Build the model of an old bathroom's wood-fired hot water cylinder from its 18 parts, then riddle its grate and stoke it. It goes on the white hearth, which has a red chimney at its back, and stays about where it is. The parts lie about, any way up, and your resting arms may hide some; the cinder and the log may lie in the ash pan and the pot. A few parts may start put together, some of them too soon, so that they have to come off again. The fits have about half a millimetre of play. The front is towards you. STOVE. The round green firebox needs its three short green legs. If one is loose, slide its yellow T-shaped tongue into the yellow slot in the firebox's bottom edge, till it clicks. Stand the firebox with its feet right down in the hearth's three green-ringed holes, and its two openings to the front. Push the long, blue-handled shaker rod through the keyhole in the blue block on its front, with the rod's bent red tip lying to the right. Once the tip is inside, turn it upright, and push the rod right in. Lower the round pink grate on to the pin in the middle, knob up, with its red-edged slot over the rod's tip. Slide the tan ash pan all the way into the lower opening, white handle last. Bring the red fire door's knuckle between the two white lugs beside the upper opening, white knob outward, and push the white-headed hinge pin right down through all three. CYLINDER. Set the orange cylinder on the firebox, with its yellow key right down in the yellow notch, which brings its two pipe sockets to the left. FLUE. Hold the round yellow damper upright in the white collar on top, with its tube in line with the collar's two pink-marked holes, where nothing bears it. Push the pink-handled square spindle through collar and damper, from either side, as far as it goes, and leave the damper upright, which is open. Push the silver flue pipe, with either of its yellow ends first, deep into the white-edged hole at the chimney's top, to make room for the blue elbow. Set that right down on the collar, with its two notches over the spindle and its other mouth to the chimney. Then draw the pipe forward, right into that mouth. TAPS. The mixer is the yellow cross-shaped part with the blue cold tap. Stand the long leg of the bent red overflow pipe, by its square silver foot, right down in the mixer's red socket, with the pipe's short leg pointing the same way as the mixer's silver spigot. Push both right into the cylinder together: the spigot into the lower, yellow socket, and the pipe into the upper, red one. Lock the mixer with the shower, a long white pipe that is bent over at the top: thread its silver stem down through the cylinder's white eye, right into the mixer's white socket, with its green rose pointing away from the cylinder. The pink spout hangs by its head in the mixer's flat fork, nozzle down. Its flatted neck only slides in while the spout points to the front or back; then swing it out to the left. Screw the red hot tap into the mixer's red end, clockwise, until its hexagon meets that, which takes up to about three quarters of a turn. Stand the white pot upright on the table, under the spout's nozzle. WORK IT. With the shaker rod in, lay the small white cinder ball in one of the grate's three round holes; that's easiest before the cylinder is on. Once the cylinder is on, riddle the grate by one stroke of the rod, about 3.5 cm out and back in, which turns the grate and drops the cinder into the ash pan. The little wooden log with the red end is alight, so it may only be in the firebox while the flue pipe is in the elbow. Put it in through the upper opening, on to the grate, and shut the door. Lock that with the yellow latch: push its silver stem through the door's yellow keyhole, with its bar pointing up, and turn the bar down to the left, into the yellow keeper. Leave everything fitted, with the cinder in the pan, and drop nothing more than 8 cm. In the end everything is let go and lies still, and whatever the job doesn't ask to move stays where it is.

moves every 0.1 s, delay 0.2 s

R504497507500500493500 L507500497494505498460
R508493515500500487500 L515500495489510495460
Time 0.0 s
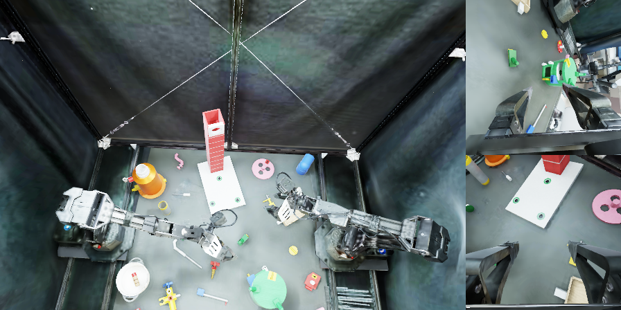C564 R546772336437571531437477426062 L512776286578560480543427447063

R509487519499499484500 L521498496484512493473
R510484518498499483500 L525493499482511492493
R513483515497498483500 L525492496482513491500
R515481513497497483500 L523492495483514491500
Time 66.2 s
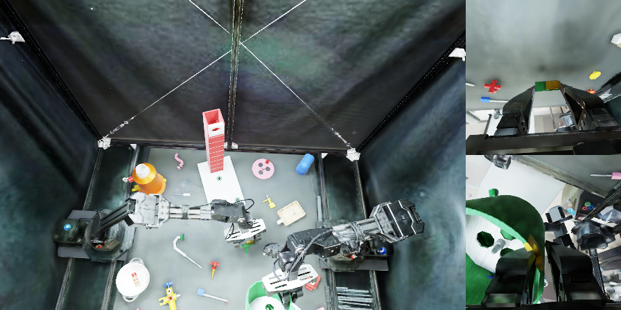C564 R549728244501579439405481475004 L527791296518595476596488526049

L492484502517514499490
L491486502518515499490
L489488502518515500490
L487491502518515501490
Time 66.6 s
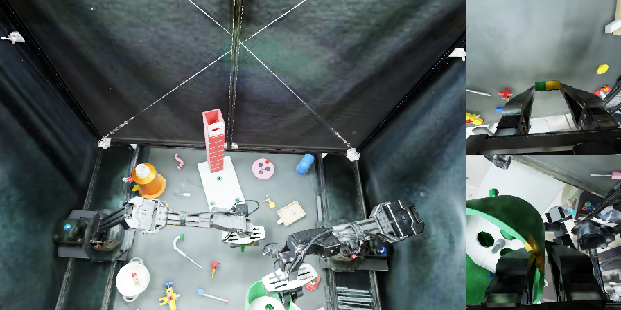C564 R549728244501579439405481475004 L524789296514599492599486506049

L487492502518515501490
L488492503517515500490
L489492503517515500490
L489493503517514500490
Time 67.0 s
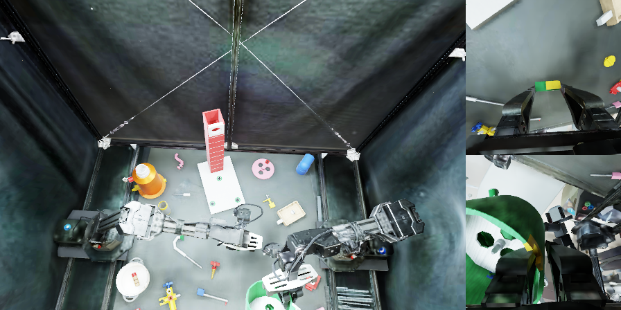C564 R549728244501579439405481475004 L520788296513599510598488485049

L489494503518514500490
L489494502518515500490
L490494503518515500490
L490496503518515500490
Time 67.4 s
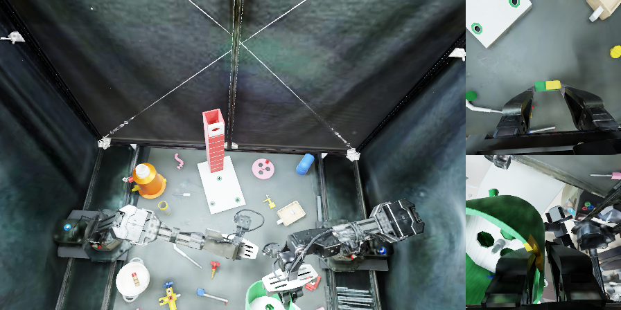C564 R549728244501579439405481475004 L517788296515596525595493469049

L491496503518516500490
L492498503518515500490
L493498502517515500490
L493499504517515500490
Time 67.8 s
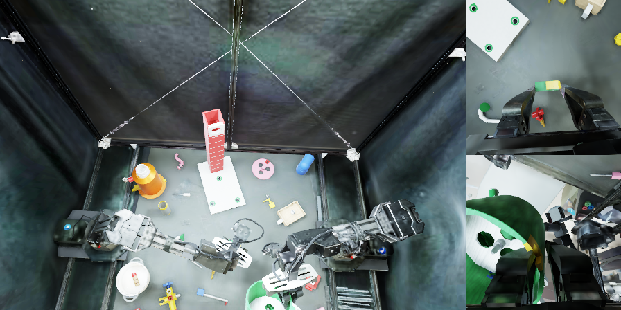C564 R549728244501579439405481475004 L514789296520588543587504450049

L494499504517515500490
L494504503518515501490
L495506503517514501490
L497505502513510500490
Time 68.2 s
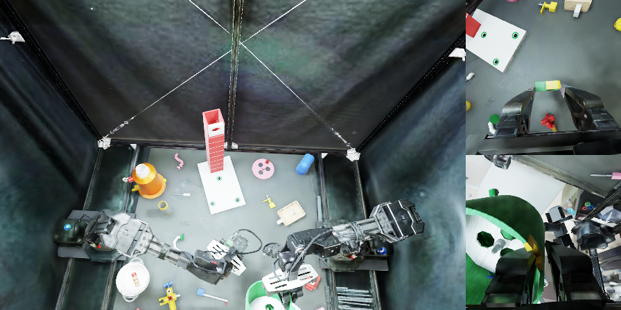C564 R549728244501579439405481475004 L512791297528579555576516437049

L497509503509506500490
L497511504506504501490
L497511503505504501490
L497511503505503501490
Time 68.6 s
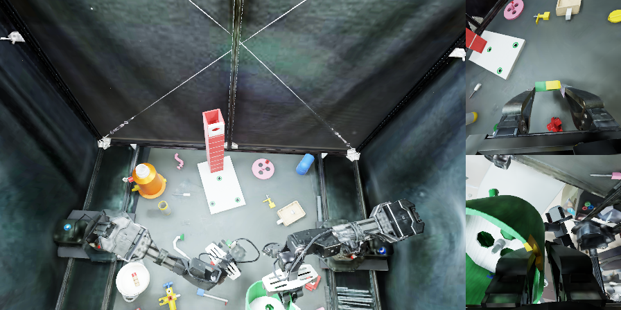C564 R549728244501579439405481475004 L511793296535571561569525432049

L497511502505503501490
L498505502503502500490
L500499501
L500499502
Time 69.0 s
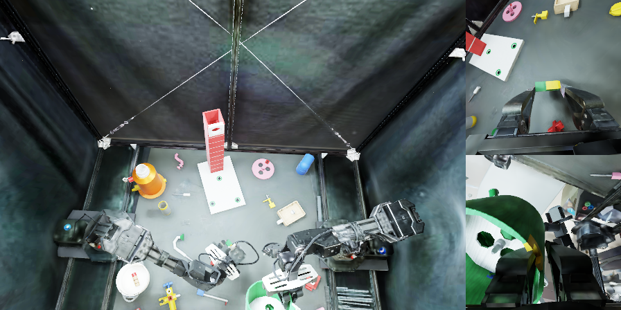C564 R549728244501579439405481475004 L511796297536569562567527431049

L499499503
L499500503
L499499502
L499499503
L500499502
L499499503
L499499502
L499499502
L499499502
L499500503
L500499502
L499499503
L499505502
L497510502503501500490
L497513501503502501490
L496513502503502501490
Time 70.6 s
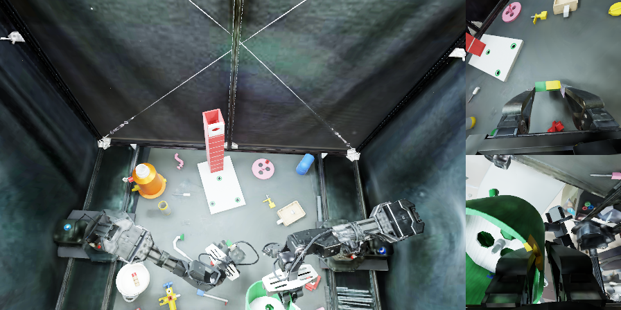C564 R549728244501579439405481475004 L511796297537569563567527431049

L497511502
L497511502
L497510502
L498505502
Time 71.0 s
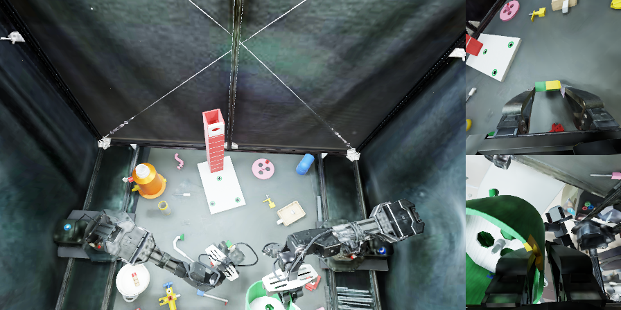C564 R549728244501579439405481475004 L511800297538568563566528430049

L499501503501500500490
L498501502
L498502503
L498502503
L498501502
L498502503
L498501503
L498501503
L498502502
L498501502
L499502503
L498502503
L498502502
L498501502
L500500501
L503499499500500499490
L502500499500500500515
L500501500501500500515
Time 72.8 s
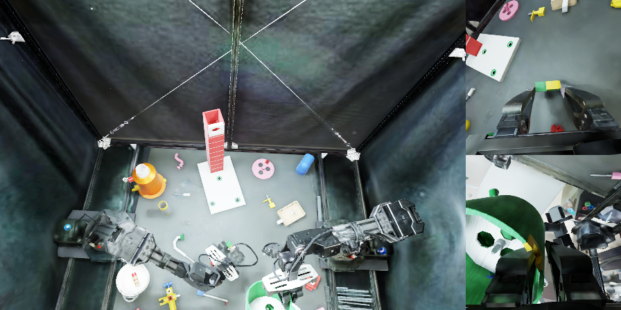C564 R549728244501579439405481475004 L511800296538568563566528430049

L496491492501501500512
L493480482500501499500
L490469478499505499479
L489461480498510499479
